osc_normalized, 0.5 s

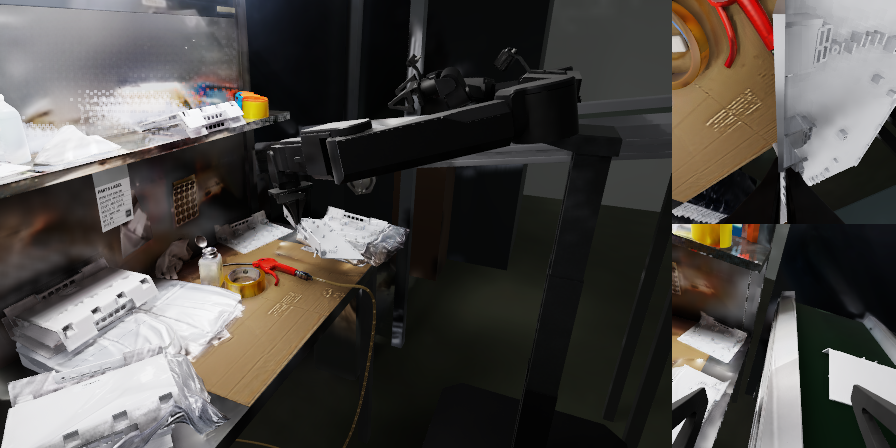R 427 -212 456, 94 2 -34, 12 -95 28, 99. L 537 221 188, -20 1 -98, -60 -79 11, 3. Camera -25 1170 626, 40 -84 -38, -90 -43 0

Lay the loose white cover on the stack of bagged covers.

[0.000, 0.000, 0.000, 0.000, 0.000, 0.000, -0.98, 0.059, -0.410, 0.028, -0.099, 0.107, 0.307, 1.00]
